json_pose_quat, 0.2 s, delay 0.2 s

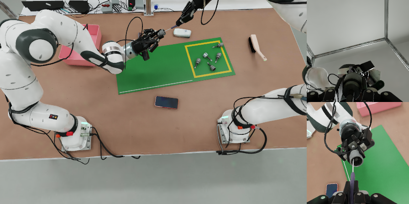R 423 -132 439, -11 57 -82, 95 -19 -26, 10. L 425 -45 365, 11 -86 49, 97 21 15, 32. Camera -174 26 1018, 31 -2 -95, -4 -100 1
{"right": {"position": [0.423, -0.132, 0.439], "rotation": [0.272, -0.759, -0.576, -0.133], "gripper": 0.010}, "left": {"position": [0.425, -0.045, 0.365], "rotation": [0.697, 0.363, 0.348, -0.511], "gripper": 0.032}}

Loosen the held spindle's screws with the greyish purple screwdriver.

{"right": {"position": [0.428, -0.128, 0.440], "rotation": [0.276, -0.758, -0.576, -0.132], "gripper": 0.000}, "left": {"position": [0.424, -0.046, 0.365], "rotation": [0.697, 0.364, 0.347, -0.511], "gripper": 0.000}}
